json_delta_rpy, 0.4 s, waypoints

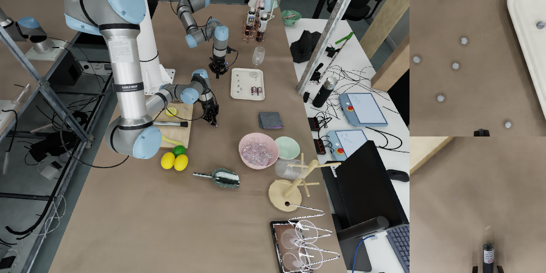R 421 -345 22, 28 -20 -94, 58 81 0, 24. L 435 -3 74, 0 1 -100, 93 -36 0, 7. Camera 417 -1132 1011, -3 57 -82, 100 6 0

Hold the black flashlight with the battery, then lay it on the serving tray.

{"right": {"position": {"x": 0.7, "y": 0.2, "z": -4.3}, "rotation": {"roll": 0.1, "pitch": 0.0, "yaw": 0.0}}, "left": {"position": {"x": 0.0, "y": 0.1, "z": -0.1}, "rotation": {"roll": -0.1, "pitch": 0.0, "yaw": 0.0}, "grip": 0.00}}
